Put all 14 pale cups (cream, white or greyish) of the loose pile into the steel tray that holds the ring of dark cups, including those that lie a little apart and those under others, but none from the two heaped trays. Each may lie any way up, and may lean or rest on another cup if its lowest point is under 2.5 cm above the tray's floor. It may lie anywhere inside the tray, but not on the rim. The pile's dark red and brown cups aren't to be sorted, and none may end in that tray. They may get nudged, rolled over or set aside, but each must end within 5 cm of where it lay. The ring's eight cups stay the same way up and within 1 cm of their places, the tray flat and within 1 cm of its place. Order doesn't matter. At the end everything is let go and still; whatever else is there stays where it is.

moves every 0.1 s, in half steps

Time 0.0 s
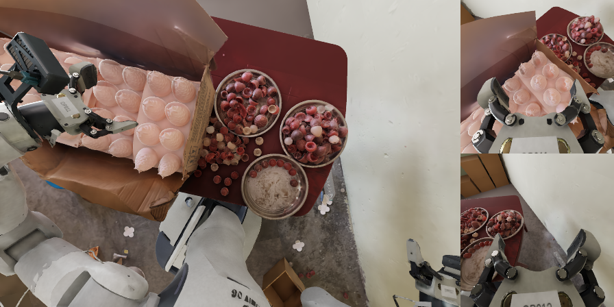C592 R629600195527529592596501471127e584646103 L448588278566558548559499419126e377599192

L504500501e499496502
L516498499499504504500e500484513
L537498497499510511500e497468526
L555500496498516515500e500450540
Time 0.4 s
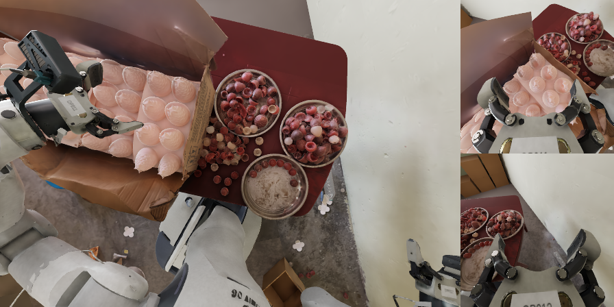C592 R629600195527529592596501471127e584646103 L453588277566561545555502417126e377595196

L569504494497520518500e504436549
L581510490494522523500e511424557
L592518485494526527500e520414565
L598526479494528529500e532410570
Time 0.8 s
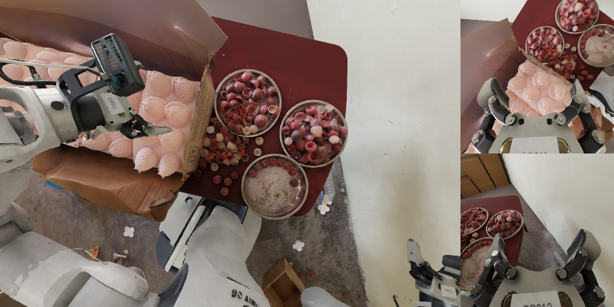C592 R629600195527529592596501471127e584646103 L467589275562570534542506410126e378582206

L600536470493528531500e544406570
L599546462491528534500e559406570
L597554456492528536500e571406568
L588562453495526537500e584410562
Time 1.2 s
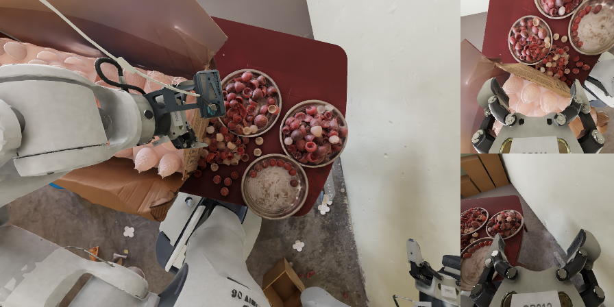C592 R629600195527529592596501471127e584646103 L490599266547586517519509402126e392561221

L581568449495526537500e592418556
L571574445492524536500e598430548
L559574445493522533500e599440539
L547570448497520532500e597450529
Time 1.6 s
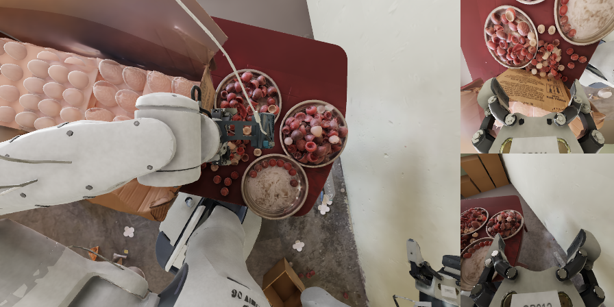C592 R629600195527529592596501471127e584646103 L503613255527596507500507400126e411547230

L536566452499518530500e592460522
L528558456497516524500e582470517
L519548465498512520500e568480511
L511536476498508515500e550486508
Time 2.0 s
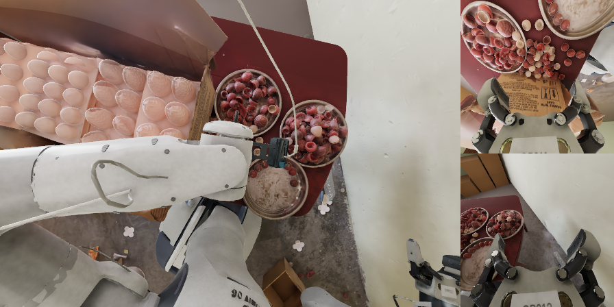C592 R629600195527529592596501471127e584646103 L508622248513599504489505401126e425541233

L508522485498504509500e530492503
L503510495e513498502
hold
hold
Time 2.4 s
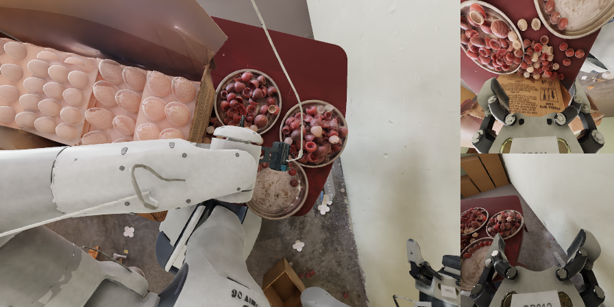C592 R629600195527529592596501471127e584646103 L509625246509600503487504401126e429540234

hold
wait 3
L507508504500496500460
L515516508500494500460
L517522509498494501460
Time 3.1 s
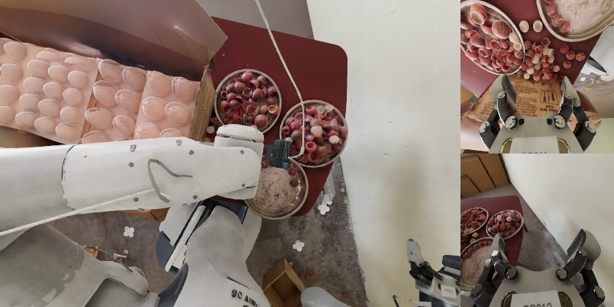C592 R629600195527529592596501471127e584646103 L511626247509599503490504401095e430541234

L518522511498494499460
L516520510498494499460
L516522510498494501463
L517522509498494501479
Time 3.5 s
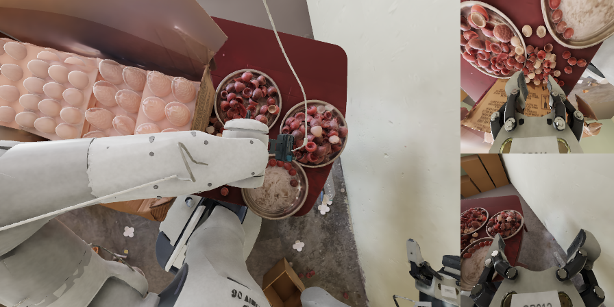C592 R629600195527529592596501471127e584646103 L515631249510599502495503400037e435543236

L517522509498494499491
L517522509498494499500
L512520507498494501500
L512520507498494501500
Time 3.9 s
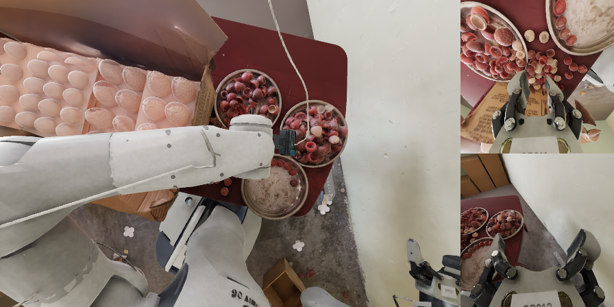C592 R629600195527529592596501471127e584646103 L518635251511599501499501400032e439545237

L514522506498494499500
L517524507498492499500
L517524507498492499500
L510514505
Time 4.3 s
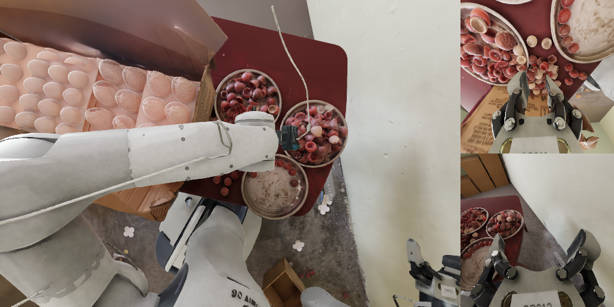C592 R629600195527529592596501471127e584646103 L521639252512599501504500400032e442547239

L509516503498496501500
L514520506498494499500
L516524506498492499500
L512522507498492499500
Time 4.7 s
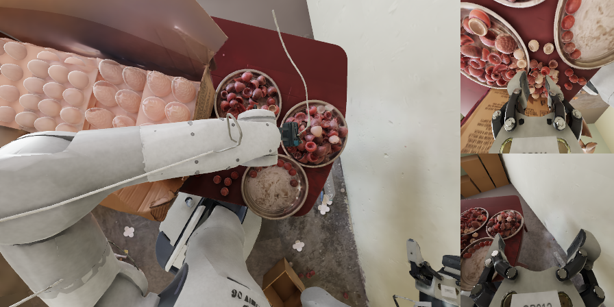C592 R629600195527529592596501471127e584646103 L523643254513599500509499400032e445549240

L514524504498492499500
L514526506496492499500
L514526504496492501500e527504500
L512520505498494501500e522498497
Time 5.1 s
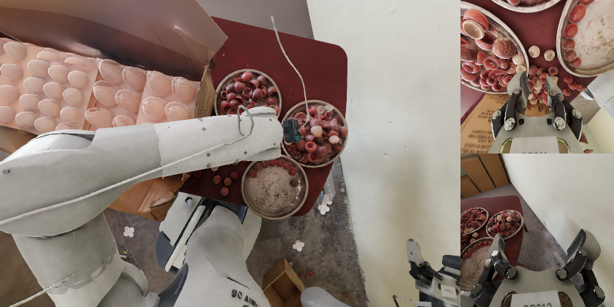C592 R629600195527529592596501471127e584646103 L526648255513599498514496401032e449552240

L508518506500494500500
L508518506498492499500
L507520502498492499500
L509518502498494499500
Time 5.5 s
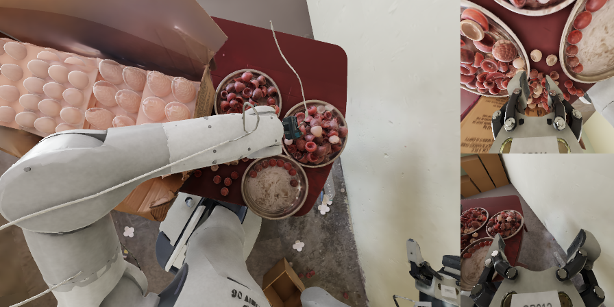C592 R629600195527529592596501471127e584646103 L528651256514599498519495402032e451553241

L506514500e519494494
L506512500498496501500e521490494
L504510505500496500500
L504512505500494500500
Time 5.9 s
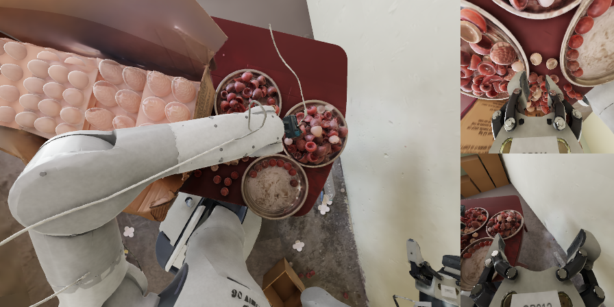C592 R629600195527529592596501471127e584646103 L529654256515599497522494403032e454553240

L502514501
L504512499498496501500
L504510499e515492493
L504508499499496498500e517488493
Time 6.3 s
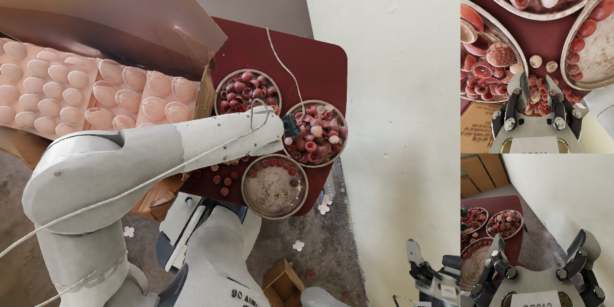C592 R629600195527529592596501471127e584646103 L530657256515599496526492404032e456553240

L502506501
L502508501500498500500
L504510499498496501500
L502510499
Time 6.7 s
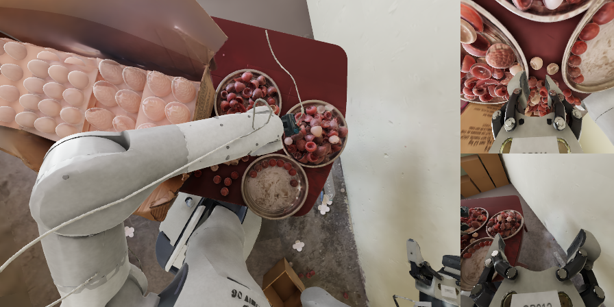C592 R629600195527529592596501471127e584646103 L530659256515599496528492404032e458553239

L502510499498496499500
L504508499e513492494
L504508499499496498500e517490493
L501508502
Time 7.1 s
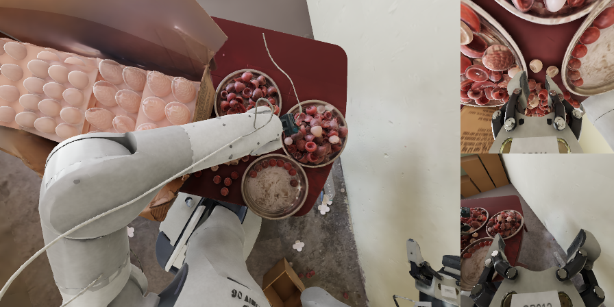C592 R629600195527529592596501471127e584646103 L531660256517599496530491405032e459553239

L500506500
hold
hold
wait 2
L502510499
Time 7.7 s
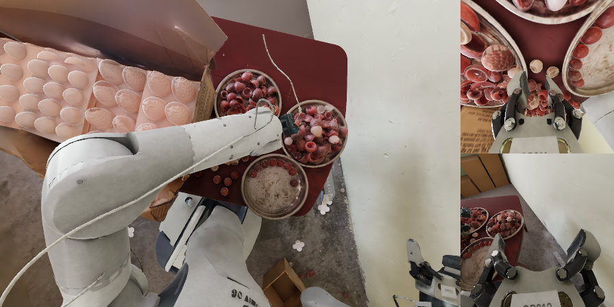C592 R629600195527529592596501471127e584646103 L531661256517599496531491405032e460553239

L504522501
L504530501
L504532501
L504528499e525506494
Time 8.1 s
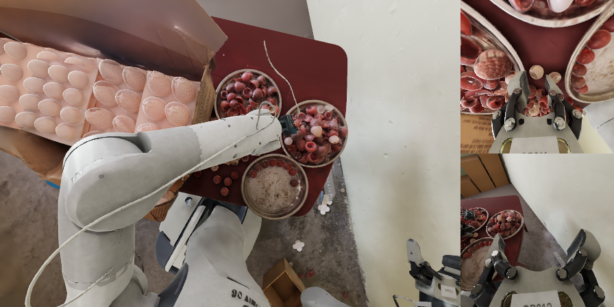C592 R629600195527529592596501471127e584646103 L532667256517598496531491405032e462556239

L502524499e529502491
L501522502
L501514504
L500508500498498501494
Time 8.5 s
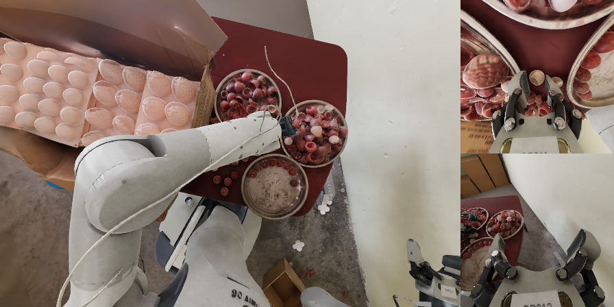C592 R629600195527529592596501471127e584646103 L533670256517599496531491405031e466557238

L499502502498498501494
L498502501501500502488e507496496
L498500501501500502494e507494496
L498500501500500500494
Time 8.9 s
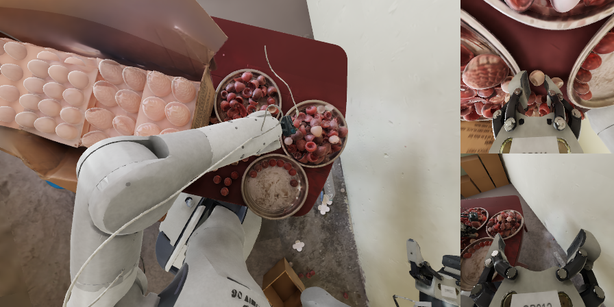C592 R629600195527529592596501471127e584646103 L533670256516599496531491406029e467557238

L498488499500500500494
L498476499500500500504
L499468498
L501468498
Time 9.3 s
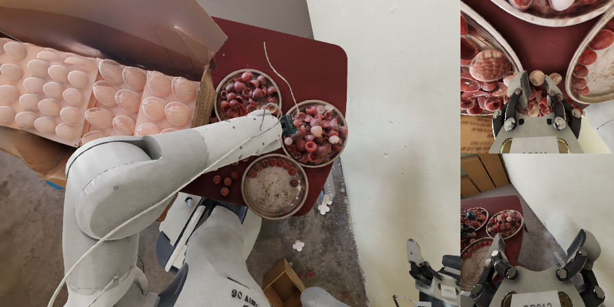C592 R629600195527529592596501471127e584646103 L532667256516599496531491406029e465554238

L501466496e502468487
L501466498e502468487
L500472500
L501484498
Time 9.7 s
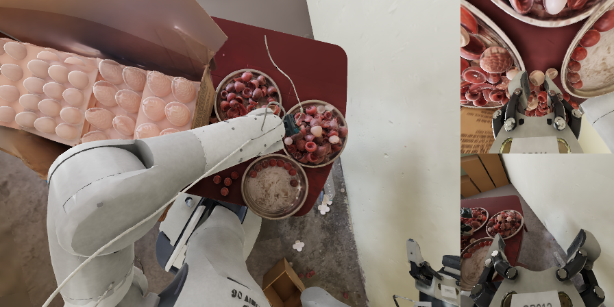C592 R629600195527529592596501471127e584646103 L532661256516599496531491406029e465550236

L501494498
L501498498
hold
hold
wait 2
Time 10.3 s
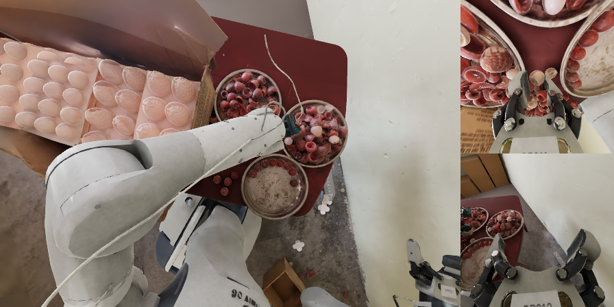C592 R629600195527529592596501471127e584646103 L532661256516599496532491406029e465549236

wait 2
L498496488502504501500
L497494476502506501500
L497494470504506501500
L498494473504506501500
